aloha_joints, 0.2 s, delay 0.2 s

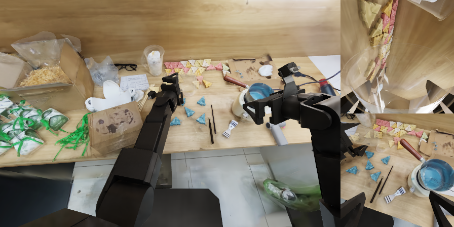R joints 2 25 -5 -122 -34 10 73, 483 -246 220, 66 27 -70, 38 -93 0, 99. L joints 16 12 -7 62 98 3 -9, 671 -9 91, 92 -36 -17, 28 25 93, 84. Torso joints 13. Base. Camera 219 28 594, 51 0 -86, 0 -100 1
[0.283, 0.217, -0.129, 1.085, 1.707, 0.054, -0.150, 0.84, 0.040, 0.432, -0.081, -2.127, -0.593, 0.181, 1.279, 0.99, 0.013, 0.000, 0.000, 0.000]

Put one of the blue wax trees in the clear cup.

[0.270, 0.123, -0.305, 1.278, 1.501, 0.221, -0.031, 0.79, 0.040, 0.439, -0.072, -2.127, -0.594, 0.156, 1.265, 0.61, 0.013, 0.000, 0.000, 0.000]
